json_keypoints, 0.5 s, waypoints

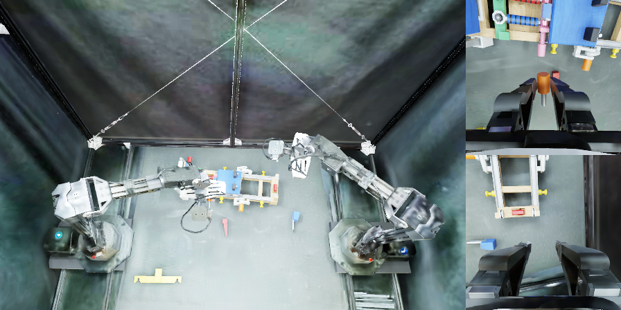R 252 -207 214, 16 14 -98, 98 -13 14, 31. L 146 84 145, -2 -16 -99, 2 -99 16, 16. Camera -215 28 1236, 44 -2 -90, 1 -100 3
{"right": {"points": [233.3, -224.3, 331.7, 227.4, -204.2, 210.9, 277.3, -210.6, 218.1]}, "left": {"points": [148.4, 103.2, 263.7, 146.3, 65.9, 148.3, 145.5, 101.4, 142.4]}}

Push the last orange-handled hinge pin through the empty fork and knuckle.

{"right": {"points": [234.8, -227.8, 331.2, 229.3, -207.5, 210.4, 279.1, -214.5, 217.6]}, "left": {"points": [301.8, 38.9, 273.4, 286.0, -33.2, 178.2, 287.4, -16.4, 167.4]}}
